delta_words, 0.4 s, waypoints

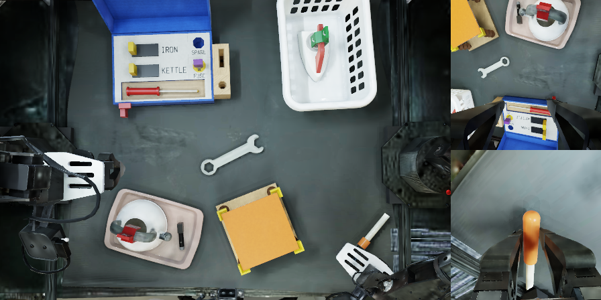R 297 828 -216, 0 100 1, -78 -1 63, 20. L -208 576 -7, 26 97 -1, -97 26 0, 54. Camera 857, -1 100 4, 100 1 0

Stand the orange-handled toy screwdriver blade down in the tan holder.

R left 53 up 98 near 47 tipnear 20 cw 5 tipleft 6 close 20 L right 0 close 1
